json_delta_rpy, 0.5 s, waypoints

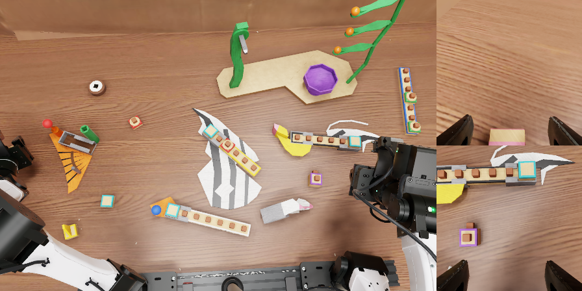R 212 -296 175, 48 -9 -87, -18 -98 0, 57. L 383 596 64, 80 31 -51, 35 -93 -1, 57. Camera 44 46 888, 34 -2 -94, -6 -100 0

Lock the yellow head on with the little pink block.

{"right": {"position": {"x": 0.1, "y": -0.1, "z": 0.0}, "rotation": {"roll": 0.2, "pitch": -0.1, "yaw": 0.0}}, "left": {"position": {"x": -6.0, "y": 0.3, "z": -30.0}, "rotation": {"roll": -1.0, "pitch": 0.3, "yaw": -0.4}, "grip": 0.59}}
